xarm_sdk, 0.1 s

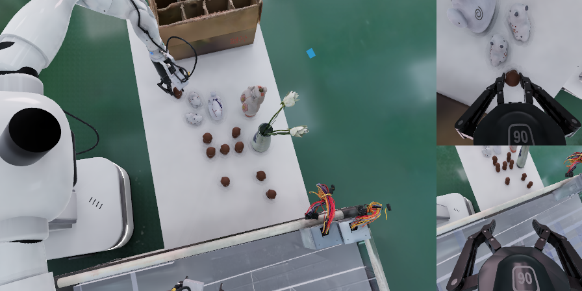R 342 -353 339, 27 44 -85, 94 -32 13, 95. L 318 368 35, 14 -23 -96, -84 -55 1, 38. Camera 404 -215 1333, 4 24 -97, 99 -15 0
right.set_servo_cartesian([342.0, -352.6, 338.6, 171.5, -30.2, 75.4])
right.set_gripper_position(821)
left.set_servo_cartesian([318.3, 367.8, 34.6, 179.5, -15.3, -56.6])
left.set_gripper_position(328)

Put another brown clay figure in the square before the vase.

right.set_gripper_position(818)
left.set_servo_cartesian([318.8, 367.5, 34.4, 179.5, -15.3, -56.7])
left.set_gripper_position(0)
